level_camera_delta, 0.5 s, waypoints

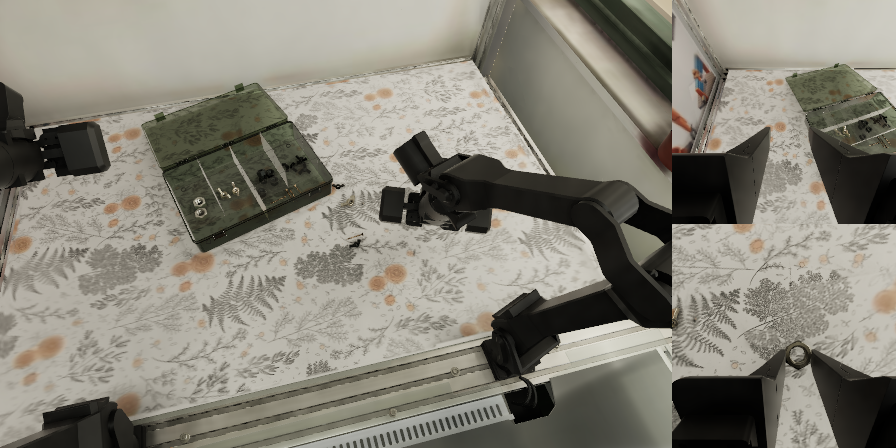R 171 666 438, 6 90 42, 99 0 -15, 18. L -392 434 392, -16 67 73, 98 1 21, 35. Camera 716, 0 84 54, 100 0 0

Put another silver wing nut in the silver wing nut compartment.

R333452576507449505482 L500500500500500500499
